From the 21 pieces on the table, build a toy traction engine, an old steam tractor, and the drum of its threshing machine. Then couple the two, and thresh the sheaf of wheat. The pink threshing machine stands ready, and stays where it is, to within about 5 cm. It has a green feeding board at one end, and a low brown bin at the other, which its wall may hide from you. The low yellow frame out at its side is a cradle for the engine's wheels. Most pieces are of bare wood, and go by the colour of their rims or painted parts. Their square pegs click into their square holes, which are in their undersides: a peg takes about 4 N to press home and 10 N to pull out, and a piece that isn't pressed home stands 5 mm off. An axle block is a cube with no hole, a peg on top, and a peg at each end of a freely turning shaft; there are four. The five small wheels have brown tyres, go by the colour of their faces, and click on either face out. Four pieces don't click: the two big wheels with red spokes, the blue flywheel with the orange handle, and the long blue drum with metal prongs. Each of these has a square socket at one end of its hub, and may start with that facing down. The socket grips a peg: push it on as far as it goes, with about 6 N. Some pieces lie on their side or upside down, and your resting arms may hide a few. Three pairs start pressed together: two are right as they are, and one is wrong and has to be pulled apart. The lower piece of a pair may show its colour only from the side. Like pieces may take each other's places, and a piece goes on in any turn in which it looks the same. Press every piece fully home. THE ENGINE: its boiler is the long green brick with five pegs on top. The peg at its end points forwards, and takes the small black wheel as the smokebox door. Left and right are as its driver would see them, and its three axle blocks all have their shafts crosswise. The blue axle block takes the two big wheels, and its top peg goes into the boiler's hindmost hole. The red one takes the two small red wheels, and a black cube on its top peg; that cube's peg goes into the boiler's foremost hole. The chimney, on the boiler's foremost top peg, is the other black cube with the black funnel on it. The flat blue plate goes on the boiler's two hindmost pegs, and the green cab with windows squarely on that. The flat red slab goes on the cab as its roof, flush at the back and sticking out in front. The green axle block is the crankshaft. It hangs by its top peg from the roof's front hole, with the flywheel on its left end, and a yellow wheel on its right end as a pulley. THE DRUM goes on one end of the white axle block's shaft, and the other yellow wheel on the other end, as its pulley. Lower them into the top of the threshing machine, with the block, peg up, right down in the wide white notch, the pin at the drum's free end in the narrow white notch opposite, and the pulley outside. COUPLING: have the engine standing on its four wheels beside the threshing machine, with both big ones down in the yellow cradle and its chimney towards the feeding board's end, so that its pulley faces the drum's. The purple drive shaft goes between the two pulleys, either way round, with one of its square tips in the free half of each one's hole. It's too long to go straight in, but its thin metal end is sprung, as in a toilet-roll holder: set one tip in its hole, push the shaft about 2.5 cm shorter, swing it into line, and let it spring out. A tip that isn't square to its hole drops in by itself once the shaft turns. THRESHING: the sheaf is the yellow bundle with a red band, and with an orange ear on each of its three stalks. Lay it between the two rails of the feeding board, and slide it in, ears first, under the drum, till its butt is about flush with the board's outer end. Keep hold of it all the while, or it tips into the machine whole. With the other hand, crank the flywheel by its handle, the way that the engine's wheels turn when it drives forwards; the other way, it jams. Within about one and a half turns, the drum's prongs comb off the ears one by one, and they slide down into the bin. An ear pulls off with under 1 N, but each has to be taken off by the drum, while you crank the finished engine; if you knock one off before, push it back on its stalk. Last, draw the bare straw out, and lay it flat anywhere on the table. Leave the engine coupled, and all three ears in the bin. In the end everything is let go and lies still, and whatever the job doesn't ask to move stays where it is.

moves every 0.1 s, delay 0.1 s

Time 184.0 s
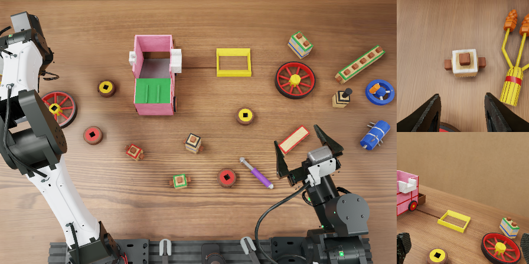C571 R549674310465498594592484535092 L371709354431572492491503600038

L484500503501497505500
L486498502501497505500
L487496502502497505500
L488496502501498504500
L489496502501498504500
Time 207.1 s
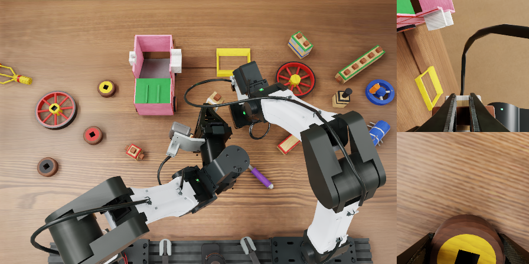C571 R529727340490596525596502528051 L503684331485513598525404516013

L504534462503507492490
L499533461503507491490
L496532464502507493490
R500491499 L492523476501503497490
R500481500 L490514488
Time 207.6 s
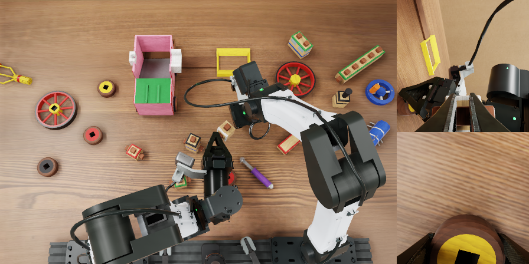C571 R529727340490596525596502528051 L509694317500507600510401507013

R495467500499502501490 L489506494
R489452503501505502490 L489504495
R483444511505506504490 L489504495
R475437513508509505490 L490505495
R473436508507511506490 L493503497
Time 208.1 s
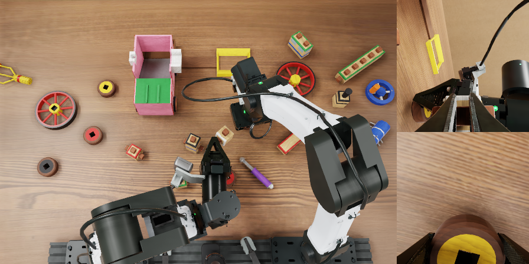C571 R529721335494599516597502524051 L507696316500507600510401507013

R473437503505514506490 L496500498
R478448505506512506490 L498499499
R478449503507514506490
R478448495505515505490
R475443491504517505490
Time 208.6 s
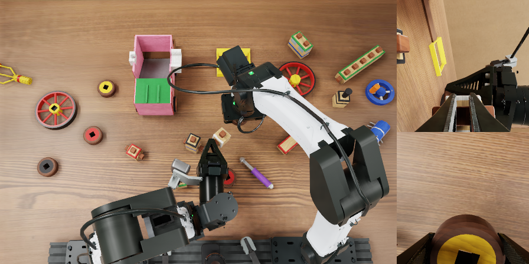C571 R522708332496599514600503509051 L506697315499508600511401508013

R474440490506519506490
R475442487506521506490
R479447487506520506490
R480450484506522506490
R480450479505523506490
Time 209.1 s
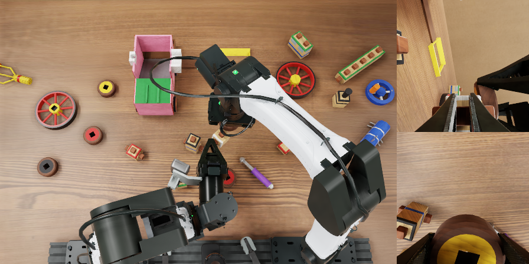C571 R515694324500599512599501488051 L506697315499507600510401507013

R482454480505520506490
R479457476504519508490 L501502501
R483462478504519507490 L501502501
R486465480504518506490 L501502501
R488468486505515507490 L501502500
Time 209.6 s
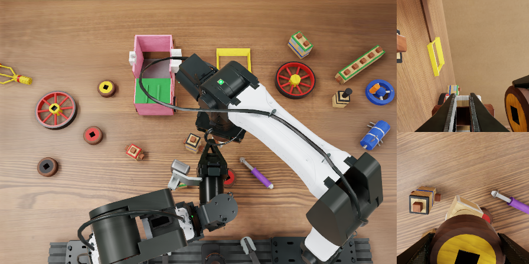C571 R510686314505599510594498465051 L506696315499507600510401507013

R490476490506512507490 L501502500
R492482492506510506490
R493486491505507505490
R496490491504506504490
R497492493504505503490
